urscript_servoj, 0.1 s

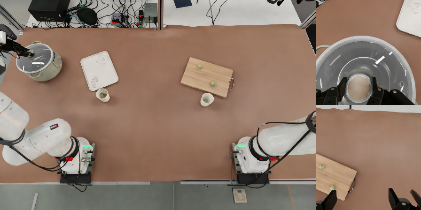R joints 0 8 -5 -79 -1 92 -10, 616 -583 496, 9 -3 -100, 8 -100 4, 89. L joints 32 29 6 -96 -33 125 101, 602 878 182, 29 -28 -91, -70 -71 0, 48. Camera -89 25 1037, 35 1 -94, 0 -100 -1
servoj([-0.0066, 0.1359, -0.0859, -1.3747, -0.0095, 1.6084, -0.1746]) # right
rq_move(0) # right
servoj([0.5620, 0.5033, 0.0978, -1.6782, -0.5714, 2.1813, 1.7567]) # left
rq_move(117) # left

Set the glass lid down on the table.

servoj([0.5593, 0.4902, 0.1017, -1.6689, -0.5613, 2.1575, 1.7390]) # left
rq_move(233) # left
